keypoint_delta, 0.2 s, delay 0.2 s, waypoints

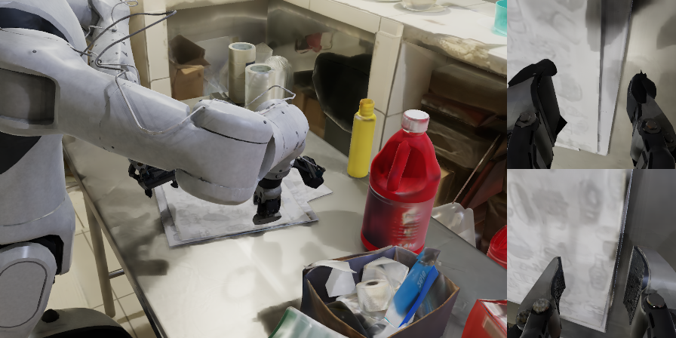R 29 656 905, -9 95 30, 31 31 -90, 49. L -200 648 988, 30 95 9, -90 31 -31, 51. Camera 703, 1 52 86, 100 -2 0

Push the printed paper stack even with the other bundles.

R506504497501497506500501497 L501511496502499505495502499
